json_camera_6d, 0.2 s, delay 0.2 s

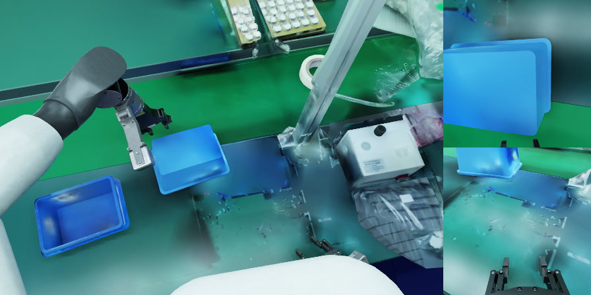R 213 248 784, -55 -47 69, 80 -54 26, 44. L -171 -53 851, 22 29 93, -92 37 10, 39. Camera 833, 0 -44 -90
{"right": {"position": [0.213, 0.248, 0.784], "rotation": [-0.245, -0.697, -0.674, 0.800, -0.538, 0.265], "gripper": 0.044}, "left": {"position": [-0.171, -0.053, 0.851], "rotation": [0.319, 0.881, -0.350, -0.923, 0.373, 0.097], "gripper": 0.039}}

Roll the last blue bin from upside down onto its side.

{"right": {"position": [0.214, 0.248, 0.784], "rotation": [-0.246, -0.697, -0.674, 0.800, -0.538, 0.265], "gripper": 0.044}, "left": {"position": [-0.169, -0.053, 0.852], "rotation": [0.322, 0.879, -0.351, -0.921, 0.377, 0.099], "gripper": 0.035}}
